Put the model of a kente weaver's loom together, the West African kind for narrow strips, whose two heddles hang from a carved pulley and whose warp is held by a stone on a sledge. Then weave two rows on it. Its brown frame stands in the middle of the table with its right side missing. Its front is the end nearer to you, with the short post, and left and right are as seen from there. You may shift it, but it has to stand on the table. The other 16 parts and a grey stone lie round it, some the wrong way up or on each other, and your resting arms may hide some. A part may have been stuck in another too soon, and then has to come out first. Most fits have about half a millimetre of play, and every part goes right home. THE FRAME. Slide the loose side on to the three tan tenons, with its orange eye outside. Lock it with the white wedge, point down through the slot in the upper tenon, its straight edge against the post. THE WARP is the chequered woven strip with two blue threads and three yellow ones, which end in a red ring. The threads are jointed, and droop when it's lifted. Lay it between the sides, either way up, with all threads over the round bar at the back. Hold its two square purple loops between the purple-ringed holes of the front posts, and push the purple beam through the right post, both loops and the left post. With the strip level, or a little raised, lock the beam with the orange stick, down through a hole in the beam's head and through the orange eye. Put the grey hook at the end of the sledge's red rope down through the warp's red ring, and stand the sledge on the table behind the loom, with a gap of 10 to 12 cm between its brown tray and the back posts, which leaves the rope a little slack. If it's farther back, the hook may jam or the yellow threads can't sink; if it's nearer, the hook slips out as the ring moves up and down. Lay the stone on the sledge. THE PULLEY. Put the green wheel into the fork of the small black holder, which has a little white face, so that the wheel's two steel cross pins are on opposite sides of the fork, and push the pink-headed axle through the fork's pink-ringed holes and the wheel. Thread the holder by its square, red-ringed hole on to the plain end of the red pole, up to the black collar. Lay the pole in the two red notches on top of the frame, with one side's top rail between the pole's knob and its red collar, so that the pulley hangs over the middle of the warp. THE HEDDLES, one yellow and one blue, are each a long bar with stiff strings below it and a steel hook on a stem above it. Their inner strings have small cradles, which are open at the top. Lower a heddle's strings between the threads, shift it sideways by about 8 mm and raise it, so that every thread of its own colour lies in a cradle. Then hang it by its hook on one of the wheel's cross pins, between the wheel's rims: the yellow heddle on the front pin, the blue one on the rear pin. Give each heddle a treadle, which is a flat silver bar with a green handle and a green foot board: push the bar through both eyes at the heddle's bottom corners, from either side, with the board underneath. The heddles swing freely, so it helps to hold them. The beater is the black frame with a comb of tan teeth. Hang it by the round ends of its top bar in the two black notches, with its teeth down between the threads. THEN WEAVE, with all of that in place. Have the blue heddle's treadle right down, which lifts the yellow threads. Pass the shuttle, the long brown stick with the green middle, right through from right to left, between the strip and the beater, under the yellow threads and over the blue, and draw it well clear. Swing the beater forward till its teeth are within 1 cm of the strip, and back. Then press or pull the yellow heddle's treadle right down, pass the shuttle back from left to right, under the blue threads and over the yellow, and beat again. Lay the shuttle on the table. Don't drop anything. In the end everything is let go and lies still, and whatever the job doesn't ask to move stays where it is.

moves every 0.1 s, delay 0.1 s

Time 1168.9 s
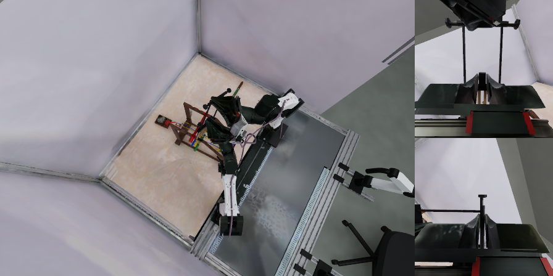C574 R503667332404474507527411536011 L503697327466439572560545566018

R500499500501500500489
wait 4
L500500500500500499525
L500500500500500499525
L500500500500500500523
R502496501
R504493503498500503490
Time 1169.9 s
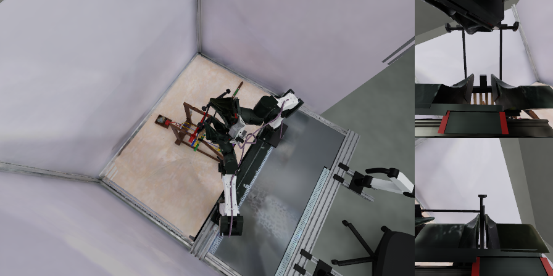C574 R501669332403476506525409534011 L503697327467439572560545566042

R504493503498500503490
R504493503498500503490
R504492503498500503490
R504492503497500503490
R504493503497500503490
R504493503498500503490
R503494502498500503490
R503494502498500503490
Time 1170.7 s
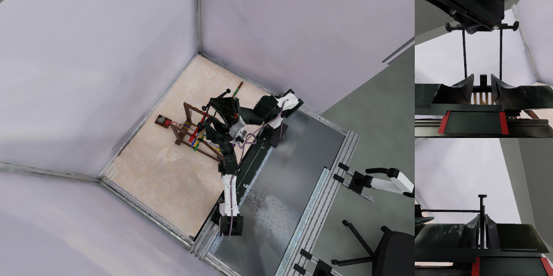C574 R502668332403476506525409534011 L503697327467439572560545566042

R503494502498500503490
R503494502498500503490
R503494502498500503490
R503494502498500503490
R503495502498500503490
R503495502498500503490
R503495502498500502490
R503496502
R503497502
